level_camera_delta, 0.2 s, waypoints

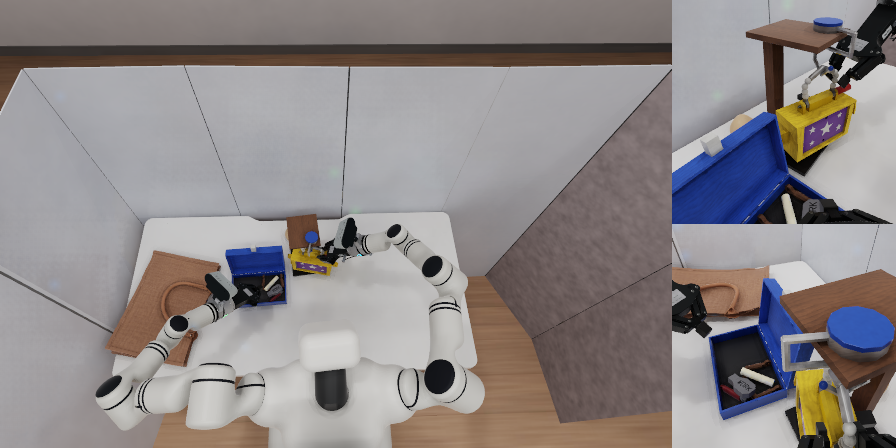R -23 1238 575, -69 71 18, 26 0 97, 26. L -225 1259 457, 53 62 58, 74 0 -68, 0. Camera 1395, 2 87 49, 100 -2 0

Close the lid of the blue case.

R517484499501501500500 L500500500
